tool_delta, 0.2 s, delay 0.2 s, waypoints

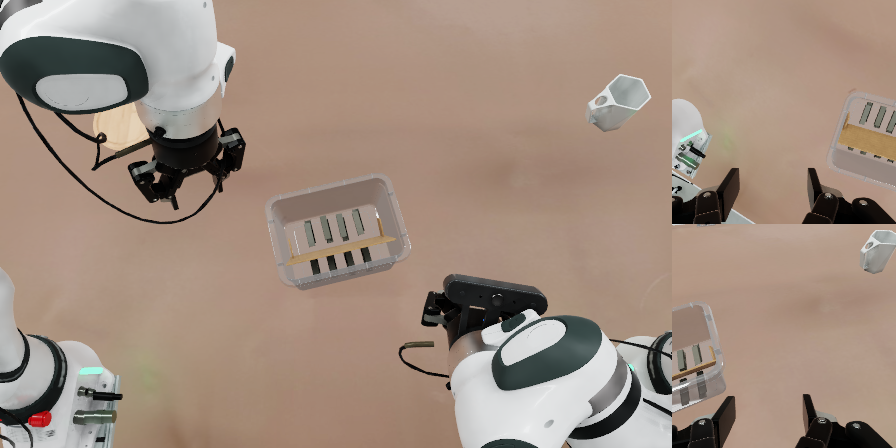R 188 814 198, 11 75 65, 99 0 -16, 60. L -199 671 303, -14 98 -10, 87 17 46, 60. Camera 1037, -1 93 36, 100 1 0

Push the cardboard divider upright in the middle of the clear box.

R501500500500499500501 L499492504498503501499
